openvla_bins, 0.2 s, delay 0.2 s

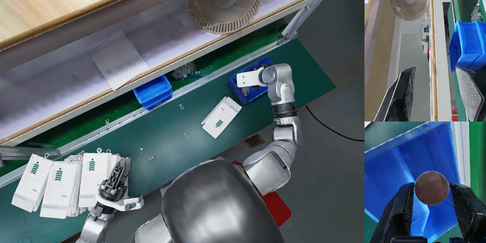R 268 -169 675, -11 -18 98, -15 -97 -20, 36. L -151 112 469, 37 -91 21, -2 22 98, 41. Camera 717, 0 -22 -97

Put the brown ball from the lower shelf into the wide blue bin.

129 132 145 118 129 134 67 128 128 128 128 127 129 125
